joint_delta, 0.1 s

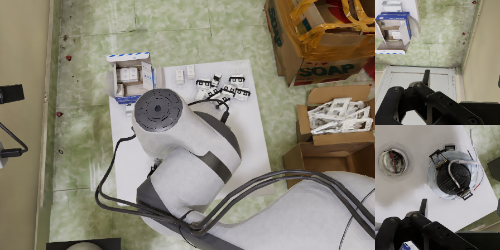R joints 24 -16 32 -149 11 135 -14, 238 47 177, 0 0 -100, -87 50 0, 88. L joints 3 -64 8 -161 3 126 5, 345 357 384, 48 0 -88, -1 100 -1, 88. Camera 72 19 952, 31 -2 -95, -7 -100 0

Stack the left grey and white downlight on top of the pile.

done
